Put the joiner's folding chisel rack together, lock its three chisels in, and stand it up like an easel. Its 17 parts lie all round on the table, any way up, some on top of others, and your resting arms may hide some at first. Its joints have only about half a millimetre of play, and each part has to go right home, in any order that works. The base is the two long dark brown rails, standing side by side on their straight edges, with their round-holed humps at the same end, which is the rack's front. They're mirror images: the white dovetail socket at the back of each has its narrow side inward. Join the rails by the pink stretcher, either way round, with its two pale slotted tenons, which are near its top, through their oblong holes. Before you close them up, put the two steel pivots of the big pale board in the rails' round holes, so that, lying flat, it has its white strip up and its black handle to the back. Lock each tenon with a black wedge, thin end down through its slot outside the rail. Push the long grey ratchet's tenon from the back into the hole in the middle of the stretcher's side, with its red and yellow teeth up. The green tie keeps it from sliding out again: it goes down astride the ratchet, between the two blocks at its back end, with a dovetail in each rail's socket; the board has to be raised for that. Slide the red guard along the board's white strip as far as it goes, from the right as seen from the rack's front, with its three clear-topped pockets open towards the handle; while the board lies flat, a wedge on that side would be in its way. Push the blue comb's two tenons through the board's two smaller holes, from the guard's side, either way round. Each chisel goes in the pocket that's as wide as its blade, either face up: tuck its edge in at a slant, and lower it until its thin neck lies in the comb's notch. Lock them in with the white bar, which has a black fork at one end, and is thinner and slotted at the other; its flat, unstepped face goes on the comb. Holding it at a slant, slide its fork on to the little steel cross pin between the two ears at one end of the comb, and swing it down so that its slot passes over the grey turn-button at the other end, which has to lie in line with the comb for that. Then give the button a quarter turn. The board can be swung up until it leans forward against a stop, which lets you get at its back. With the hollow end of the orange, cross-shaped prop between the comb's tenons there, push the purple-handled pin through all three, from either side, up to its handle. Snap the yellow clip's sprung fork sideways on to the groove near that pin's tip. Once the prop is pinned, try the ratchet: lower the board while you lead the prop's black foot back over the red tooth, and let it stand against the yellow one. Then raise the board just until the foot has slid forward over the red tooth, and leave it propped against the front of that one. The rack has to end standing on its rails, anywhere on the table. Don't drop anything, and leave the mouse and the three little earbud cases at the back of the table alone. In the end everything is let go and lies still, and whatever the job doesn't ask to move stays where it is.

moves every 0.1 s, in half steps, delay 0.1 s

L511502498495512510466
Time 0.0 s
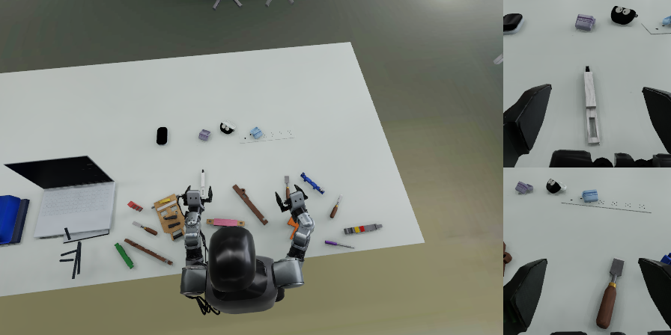C568 R529748321464530588593504536081e530741238 L438752325502531595600501497082e442745237

L523506498494526520466
L531508495491534525480
L533508497491536528500
L530510497489536529500
L531510495489536529500
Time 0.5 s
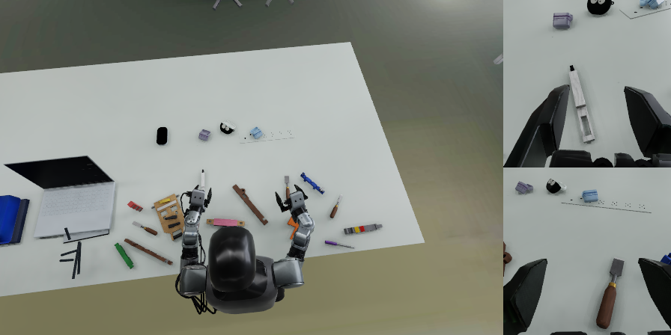C568 R529748321464530588593504536081e530741238 L445753324519538591595517474049e435742238

L530514494488534528500
L527514494488534528500
L524512494489534529500
L524512494489534529500
L523512495491534528500
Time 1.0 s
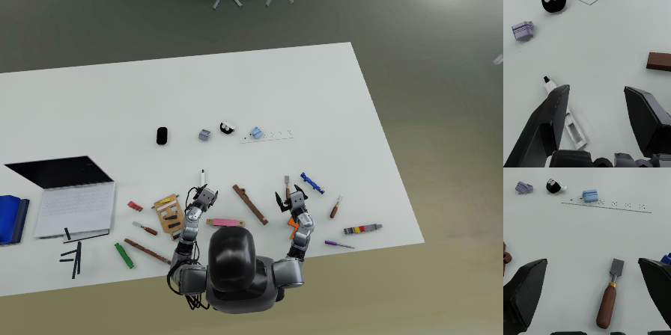C568 R529748321464530588593504536081e530741238 L453754323534549580578532447049e428738243

L523514495489534529500
L519514496489532529500
L520512498489532529500
L519512496489532529500
L519512496491532531500
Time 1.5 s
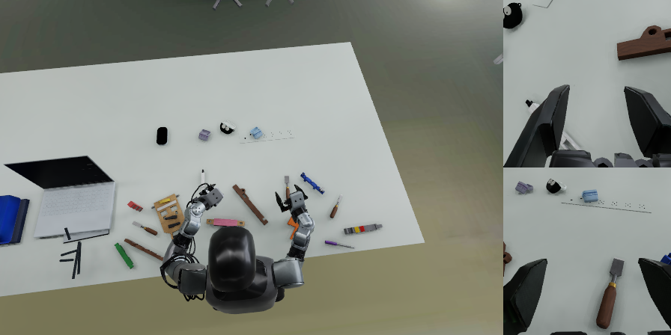C568 R529748321464530588593504536081e530741238 L460756322544563564552540425049e423732250

L516512496492532529500
L517512498492532529500
L516510499492532529500
L517508501492532529500
L513510499491532531500
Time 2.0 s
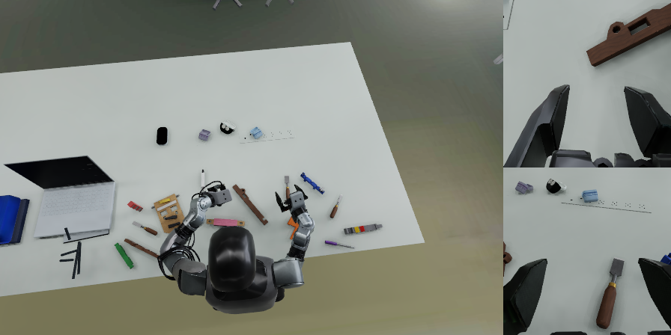C568 R529748321464530588593504536081e530741238 L467758320545576547520542412049e423727259

L514510500492532529500
L516508502492532529500
L517508501492532529500
L516506502492532529500
L517506503493532528500
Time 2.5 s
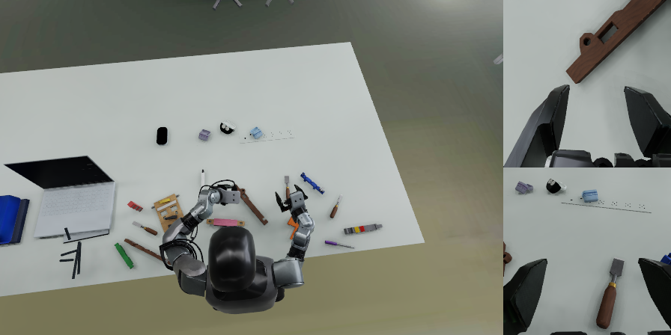C568 R529748321464530588593504536081e530741238 L473761318539588529486536408049e427721268

L515506505493532528500
L515506505493532528500
L517504506493532528500
L517502506493532528500
L517500506493532528500
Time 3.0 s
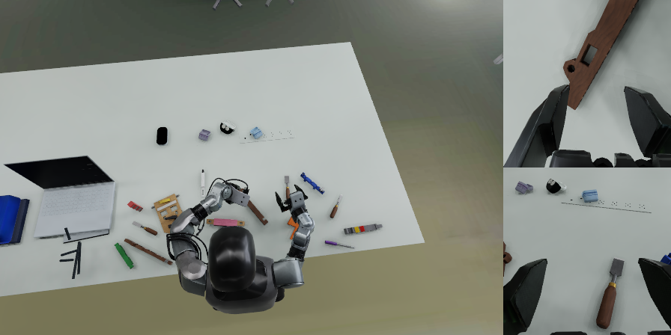C568 R529748321464530588593504536081e530741238 L480763317526596513454524415049e436717276

L513502507495530530500
L511502509495528527500
L508500512495524524500
L507498510497520520500
L500494511500508511500
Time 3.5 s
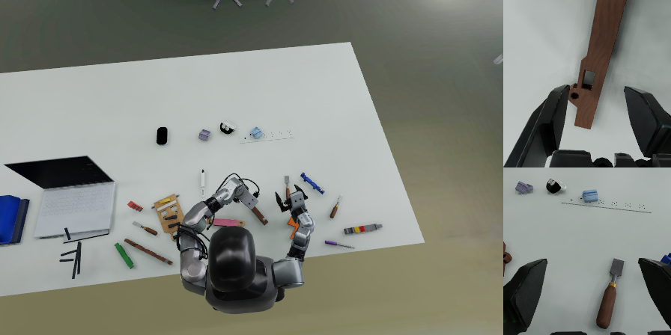C568 R529748321464530588593504536081e530741238 L485764316510599503431509428049e446713280

L500494511501508510500
L505492511500512511500e532476508
L511492512500516514500e545472510
L505494509497512511500
L501496507498504507500
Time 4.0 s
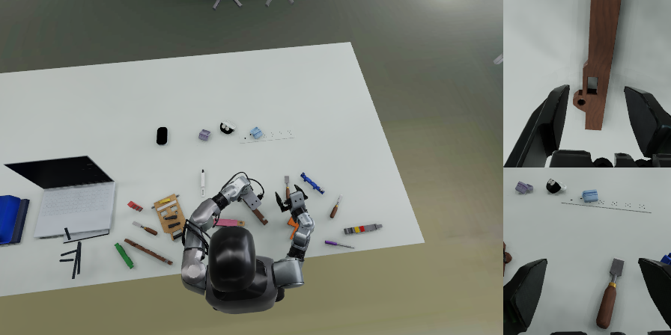C568 R529748321464530588593504536081e530741238 L487765315500600500422500437049e453710282

L495494510
L497490511
L500488511
L501488510
L501488510
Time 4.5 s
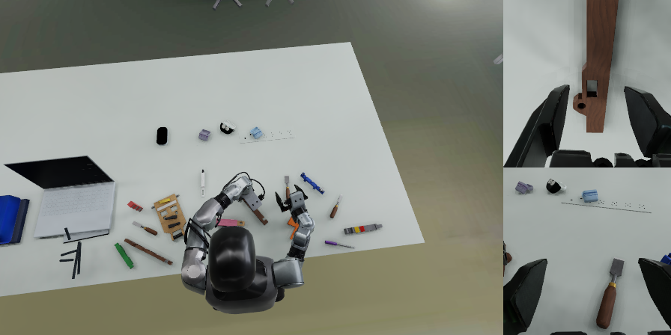C568 R529748321464530588593504536081e530741238 L486766316499600500422499437049e455710282

L501488510
L501488510
L501488510
L501488510
L501488510
L501488510
L501488510
L500498511
L498506513502496496500
L495512513502494496500
L494510514501494499500
L495508513
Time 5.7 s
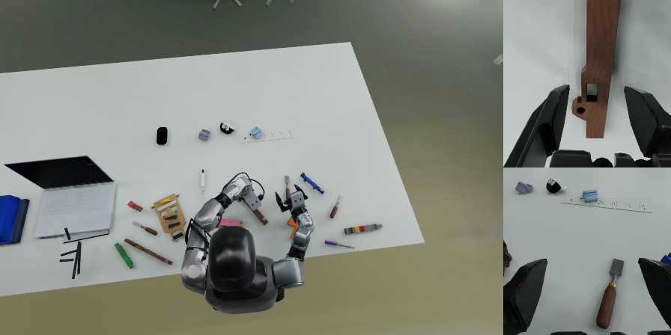C568 R529748321464530588593504536081e530741238 L486768316499600499422499437048e457710281

L495508513
L494506511
L497500511
L497496511
L497494511
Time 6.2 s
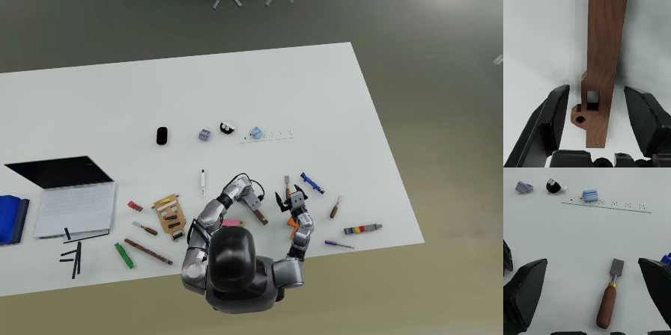C568 R529748321464530588593504536081e530741238 L486770316500600498423499437048e458711281

L497494511
L497494511
L497494508503496500460
L497494508503496500460
L496494507501498499466
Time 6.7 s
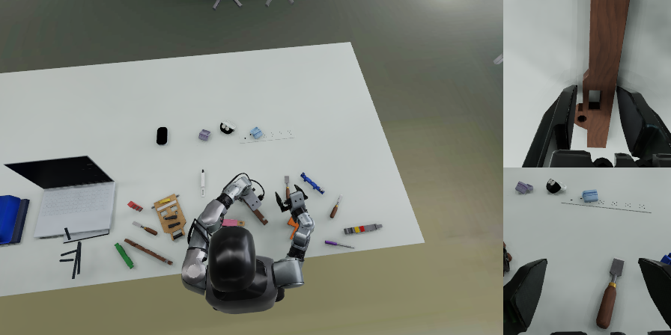C568 R529748321464530588593504536081e530741238 L486770316500600499423499437026e459711281

L496494507501498499474
L496494507501498499474
L498494507503498500474
L500490506
L498488507
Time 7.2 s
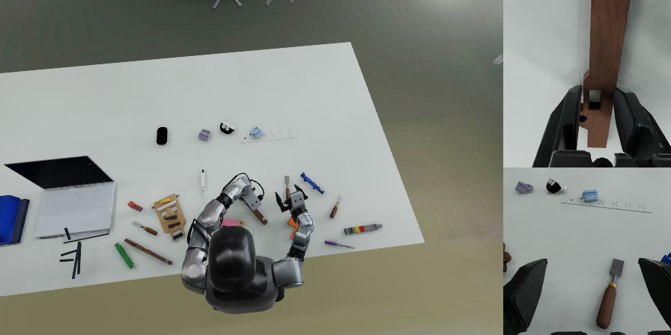C568 R529748321464530588593504536081e530741238 L486770316500600499422499437026e458711281

L498488507
L497490508
L497490508
L497490508
L497490508
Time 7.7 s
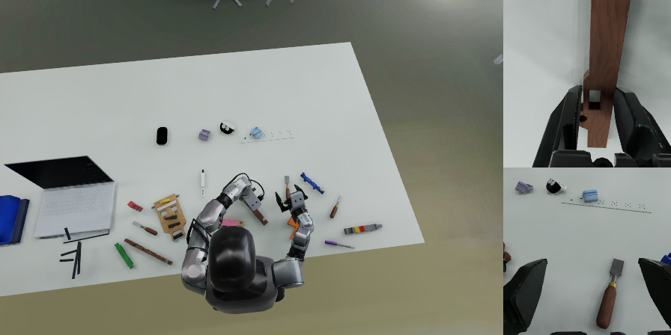C568 R529748321464530588593504536081e530741238 L486770316500600499422499437026e458711281

L498492507
L498492507
L498492510
L497492508
L497492508
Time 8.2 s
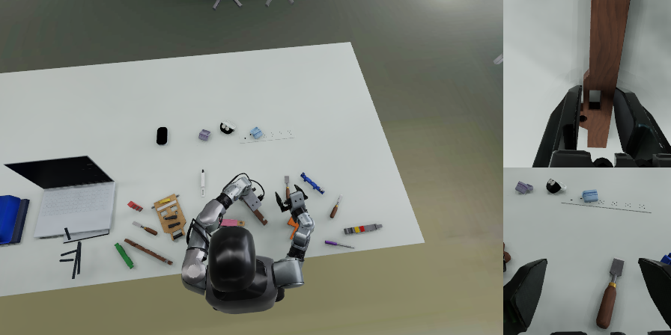C568 R529748321464530588593504536081e530741238 L486770316500600499423499437026e458711281

L500492508
L498492510
L497492508
L498492507
L500490508
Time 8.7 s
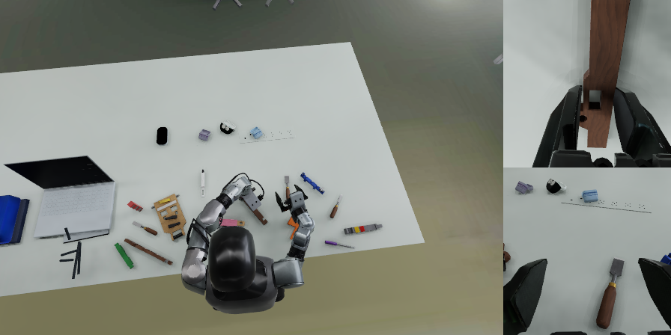C568 R529748321464530588593504536081e530741238 L486770316500600499423499437026e458711281

L498492510
L497492508
L500492508
L500490508
L498492507
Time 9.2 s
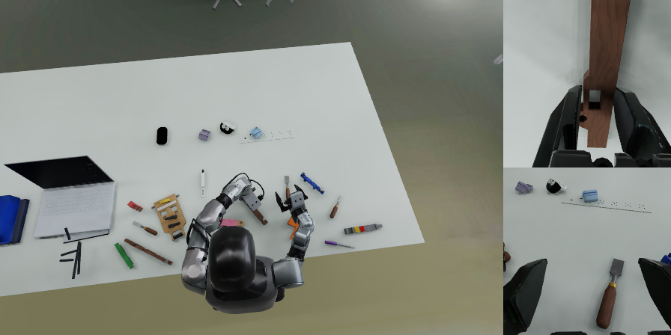C568 R529748321464530588593504536081e530741238 L486770316500600499423499437026e458711281

L500492508
L500492508
L497492508
L497492508
L498492507
